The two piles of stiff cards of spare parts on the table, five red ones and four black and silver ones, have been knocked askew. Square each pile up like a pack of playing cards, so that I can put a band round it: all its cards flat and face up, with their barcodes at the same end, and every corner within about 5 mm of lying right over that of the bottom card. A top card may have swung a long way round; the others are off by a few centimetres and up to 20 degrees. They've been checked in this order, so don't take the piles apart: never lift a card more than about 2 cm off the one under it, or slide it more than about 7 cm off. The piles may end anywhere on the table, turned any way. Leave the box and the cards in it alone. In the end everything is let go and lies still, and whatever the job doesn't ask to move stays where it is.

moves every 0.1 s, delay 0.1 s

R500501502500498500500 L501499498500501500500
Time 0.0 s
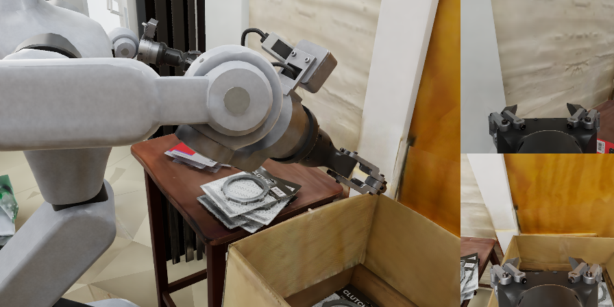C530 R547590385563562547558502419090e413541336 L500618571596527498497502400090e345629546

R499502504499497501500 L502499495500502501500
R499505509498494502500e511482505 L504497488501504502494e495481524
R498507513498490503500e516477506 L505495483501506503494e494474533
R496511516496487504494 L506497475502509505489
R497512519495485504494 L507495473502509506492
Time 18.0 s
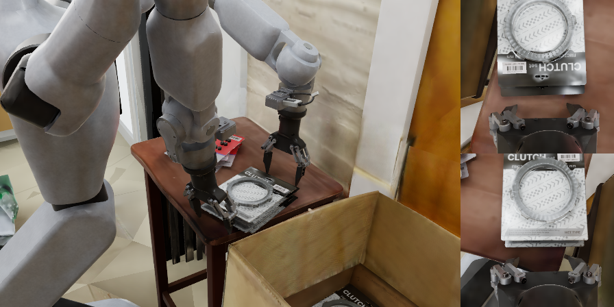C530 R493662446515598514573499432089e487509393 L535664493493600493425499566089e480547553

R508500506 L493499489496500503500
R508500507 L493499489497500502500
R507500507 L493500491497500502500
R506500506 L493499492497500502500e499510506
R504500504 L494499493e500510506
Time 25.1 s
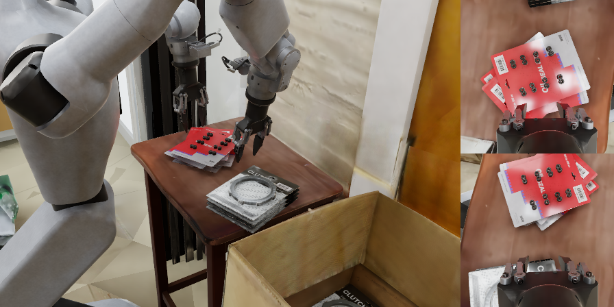C530 R513648497487598516575499566054e499517422 L476649538507599492427500432055e413516584

R501501519500490500500e516522502 L485500505500490500500e491482485
R500501517501492501500 L487499504501492500495
R499501517500490500500 L487499504501490500500
R499501519500491500500 L487500503500490500500e497482482
R498501511500494500500e512520499 L491500502500493500500e504477475
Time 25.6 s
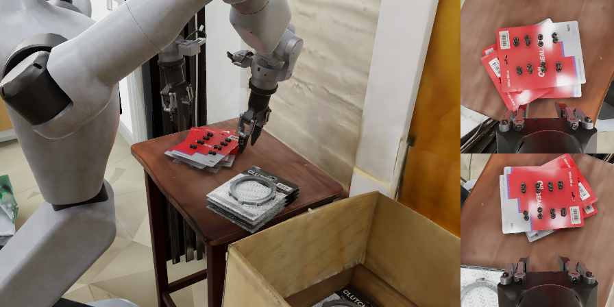C530 R514648509484598514559499581051e503525429 L468649540508599493443499418048e407510579

R500501508499495500495e515523493 L492499505501495501500
R496501510500496502495 L494500502500495501500
R497501510500496501500 L496500501500496500500e507483478
R498501506500496500500 L495500501501496500500e511478471
R499501506500497500500e509517497 L493500504502496500500
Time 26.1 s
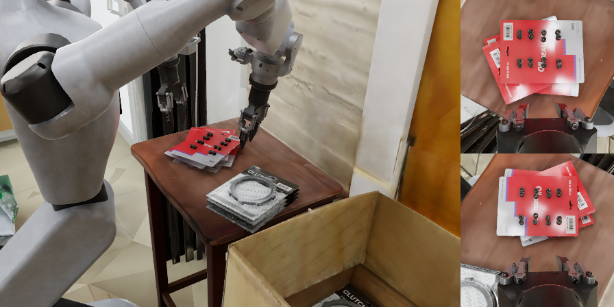C530 R514648514483598512551499586047e507532431 L465649541508599494451499413048e408502570

R499501503e511520493 L497500502
R496501505500499502500 L498499500500498500500e508488480
R497501505500497501500 L497499501500497500500e510485476
R498501503 L496500503
R498502499e505510496 L498500500
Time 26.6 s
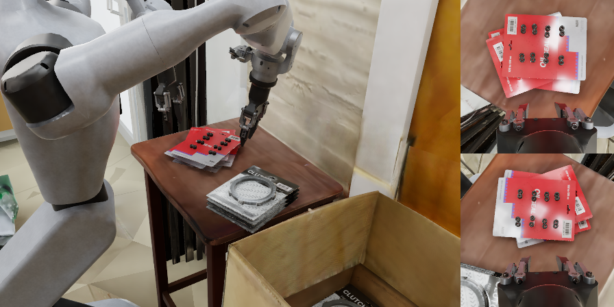C530 R514648517482598511547498588047e510537431 L463649541509600496455500411048e412496561

R499501499e505509496
R498501499
R498501499
R498501498
R499501498
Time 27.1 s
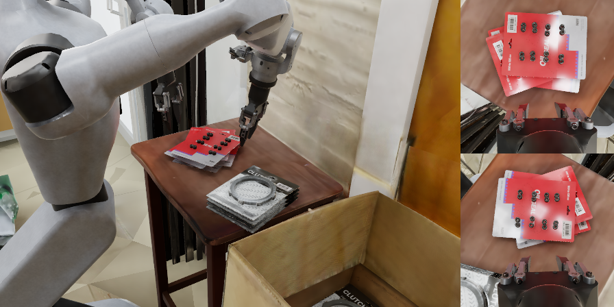C530 R514648517482598511547499588047e511539430 L463649542508600496456500410048e412496561

hold
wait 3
R500503500 L500503501
R500506500 L501506501499499499500
R500506500 L500506501
R500506500e505513498 L500506502499500499500e508500499
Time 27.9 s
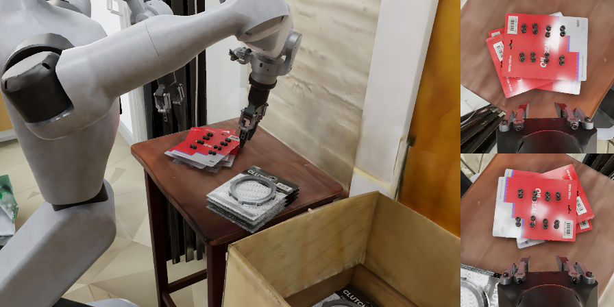C530 R514649517482598511547499588047e511540430 L464650541510599495456500410048e413496562

R501507501e506515497 L501507502e508501500
R499506502 L499507503499499499500
R500505502 L500507502
R500505502 L499507502
R500505502 L499506502500500499500
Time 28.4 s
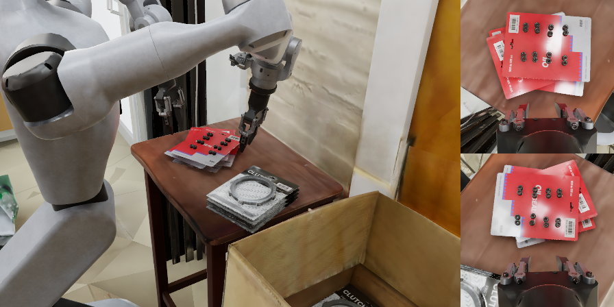C530 R514652516482598511547499588047e513544429 L464653542512599493457499410048e415498563

R500506502500499500500e504513499 L500507501
R501507501e505515498 L499508500
R499506502 L498507500
R500505501 L499506500
R500506501 L500507501
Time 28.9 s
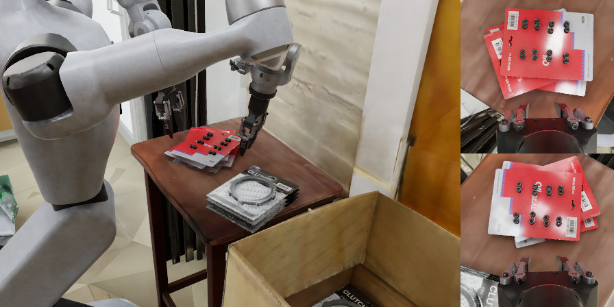C530 R514655517481598510546499589047e514548429 L464656542513599493457500410048e418500566

R500505501 L500506501
R500506501e503511499 L501506501
R501507501e503513498 L501507501
R499506501 L500506500
R500505501 L500506500
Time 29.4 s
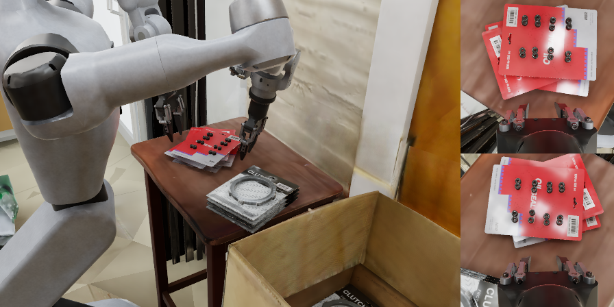C530 R514658517482598510546499589047e515552429 L464659542513599493457500410048e421502568

R500505501 L500507500
R500505501 L500506501
R500505501 L500505501
R501504501e502510499 L501504501
R501504501e502511498 L501504500
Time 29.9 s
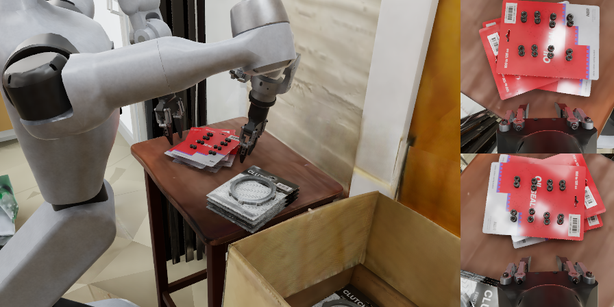C530 R514661517482598510546499589047e515554429 L464662542513599493457500410048e423504569

R499502502 L501503500
R500501501 L500503501
R500501501 L500502501
R500502501 L500503501
R501502501 L500503501
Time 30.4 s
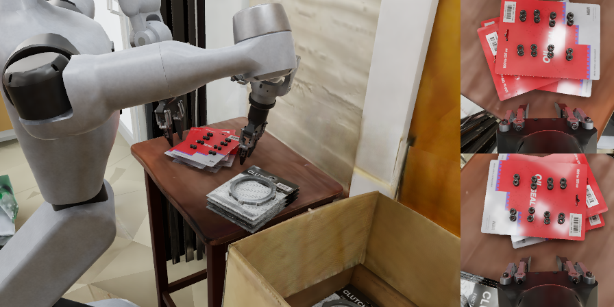C530 R514662517481598510546499589047e516556428 L464663542513599493457500410048e425504570

R501502501 L500503501
R500500500 L500500500
hold
L500499500
hold
R500501500
R500502500
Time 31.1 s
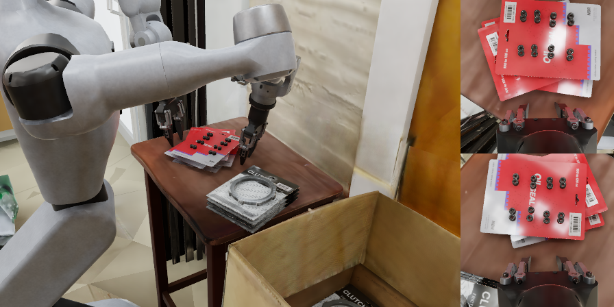C530 R514662517481598511546499589047e516556428 L464663542513599493456500410048e425505570

R500502500
R500500500
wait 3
R500498501 L501498501
R499496501 L502496501
R497497502 L506497499
R495497503 L509499498499500499500
R493499504 L512500496
R492499505 L513500494499501498500
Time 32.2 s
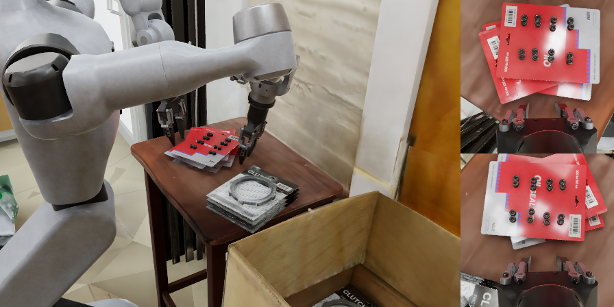C530 R513662517482598511546499589047e516556428 L466662541513599492457499410048e425504570

R492499505 L514500494
R492499505 L514500494500500498500
R492499505500500500506e501506501 L514500495500500498504
R493499504500500500506e501507500 L512501495
R494500503500500501505 L509500497
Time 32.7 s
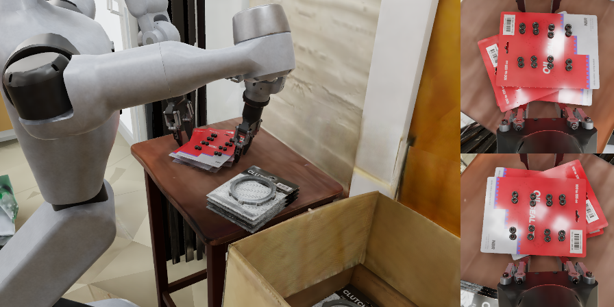C530 R510661519482598511546499589049e516557429 L472662538516598491456499410049e428506570

R496500502500500500512 L508500498500500499512e501504504
R495500502500500500511 L508501498500500498512e501505505
R495500502500499501508 L506501498499500499509
R495500503500499501513 L506501497499500499514
R494501503501500501511 L508501497500500498512
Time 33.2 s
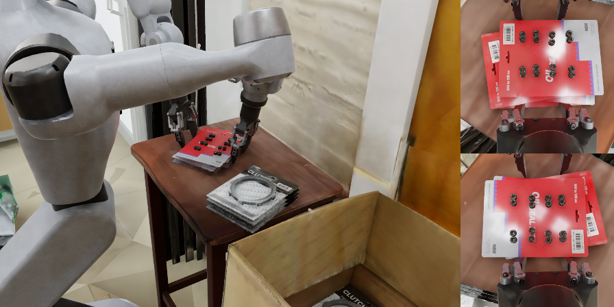C530 R509662519482598510546499589064e516558430 L474663537516598491456499410063e429507571

R493501504501500501518e501508499 L508501497500500498519
R492502503501500502513 L507500497499500498513
R493502503500499502513 L506500498499500499513
R496501502500499501507 L505501499500500499507
R496500502 L505500500500501499505
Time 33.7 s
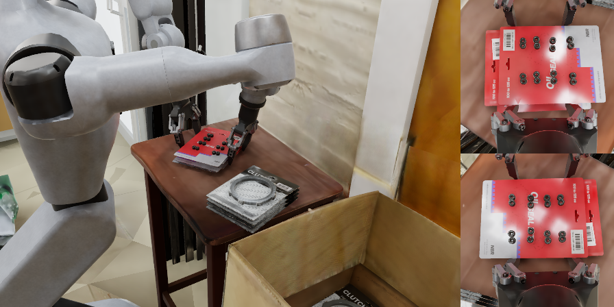C530 R508663520481598511547499588087e516560429 L476663536517598490457499410086e431508572

R496500501 L504499499
R496500501 L504499499
R496500501 L504499499
R496499501 L504499499
R496499501 L504499499
R496500501 L504499499
R496500501 L503499499
R498499501 L503499500
R500499500500500500500 L502499500
R497500501 L499499501500499499500
R494500503500499499500 L496499502
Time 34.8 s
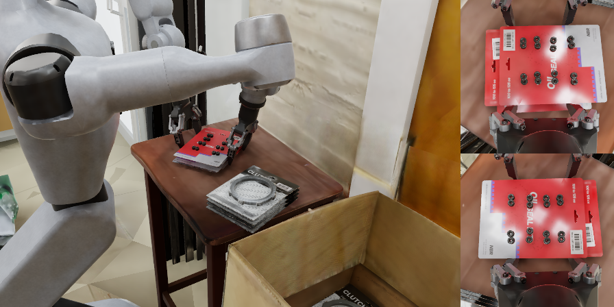C530 R508663520481598511547499589089e516560430 L476664536517598490456499410088e431508572

R492499504 L493499503
R492499504500498500500 L493500503500499500500
R494499503 L494500503
R496499503 L494500503
R496499502 L494500503
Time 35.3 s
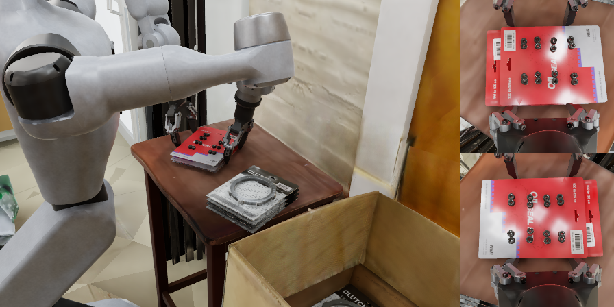C530 R505663522482598511545499589089e516560431 L473663538518598491458499409088e428508572

R498499501 L496500501
L497501500
L498501500
L498501500
L498501500
L498501500
L498500500
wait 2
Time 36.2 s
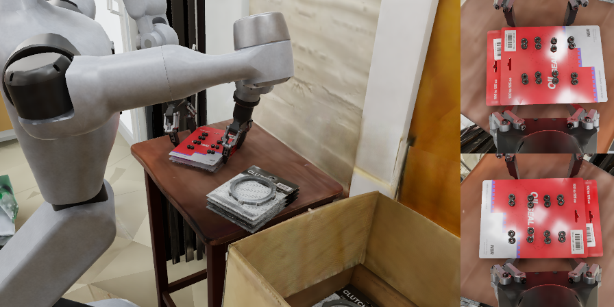C530 R504663522482598511545499589089e516560431 L472663538518598491458499409088e427508572

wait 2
R502500499 L498499501
R504499498 L496499502
R508490496 L493490503501499501500
R511481495 L491482504
R510473497 L495474504501501501500
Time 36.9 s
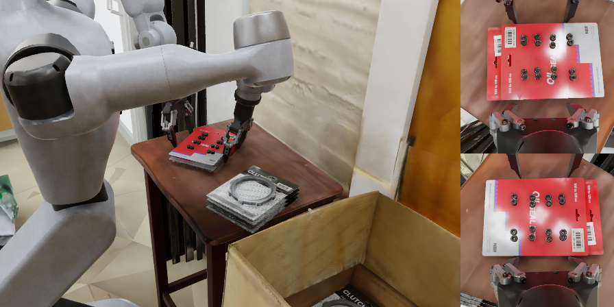C530 R505660521481598510544499590089e516559430 L470661539517598491458499409088e424506571

R505470498500502500500 L498471504501502502500
R502478496500506500500 L503477506501505500500
R500487493500509499500 L504487509501508499500e483494496
R497496489500512499500e499488483 L503495512501512500500
R494498487500515500500e499489481 L505498513501515500500
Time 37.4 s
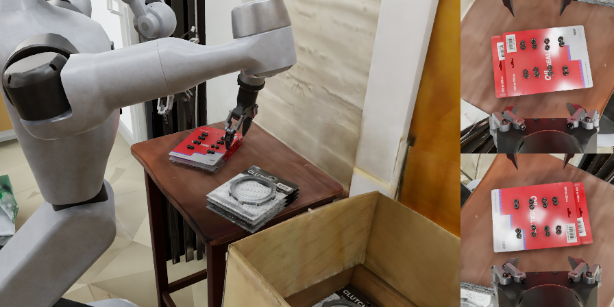C530 R506650519482598512554499584089e516553425 L468651541514599490448499414088e412499566

R494501483499517500500 L507499515501516500500
R492501483500518500500 L508500515501517501500
R490500485500518500500 L509500516501518501500
R488501485500518500500e491468489 L510500516501518500500
R486501487500518500500e481443501 L512500515501517500500
